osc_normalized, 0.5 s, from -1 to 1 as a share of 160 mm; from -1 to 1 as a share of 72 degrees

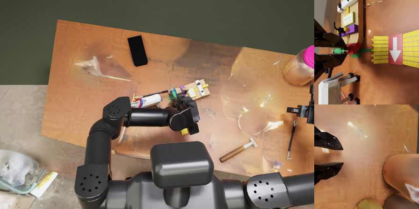R 402 -643 78, 35 -5 -94, -14 -99 0, 33. L 470 -57 72, 54 19 -82, -32 95 0, 14. Camera 13 58 1315, 32 -1 -95, -1 -100 1

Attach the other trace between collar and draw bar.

[-0.306, -0.166, -0.052, 0.019, 0.056, -0.156, 0.34, 0.000, 0.000, 0.000, 0.000, 0.000, 0.000, 1.00]
